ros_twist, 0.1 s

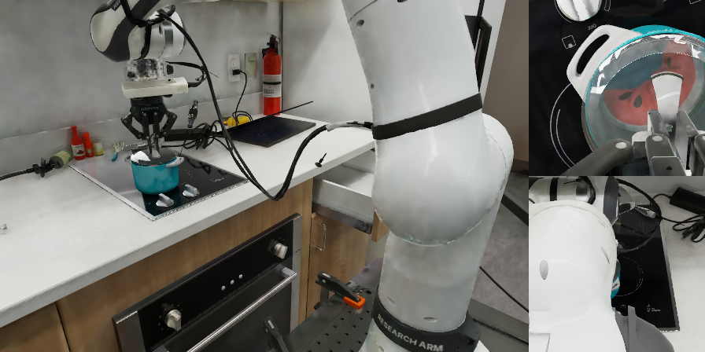R 677 -1 305, 1 0 -100, 33 94 0, 12. Camera -107 419 587, 64 -67 -39, -72 -69 0

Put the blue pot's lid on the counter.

twist: {linear: {x: -0.122, y: 0.171, z: -0.005}, angular: {x: 0.00, y: 0.00, z: 0.00}}
gripper: {position: 0.000}
